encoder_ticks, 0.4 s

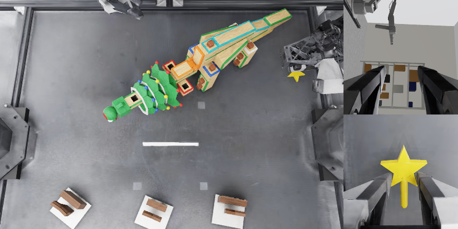R joints -59 -11 53 0 44 -155, 200 -338 52, 4 4 -100, -12 99 3, 26. L joints 53 16 2 -86 98 16, 187 60 335, -73 -69 -1, 2 -4 100, 35. Camera -156 -1 806, 29 0 -96, 0 -100 0
1377,1927,2650,2042,2549,283,26,2647,2228,2071,1065,3169,2234,35

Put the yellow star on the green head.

1466,1753,2617,2030,2483,737,0,2653,2224,2065,1054,3166,2237,34
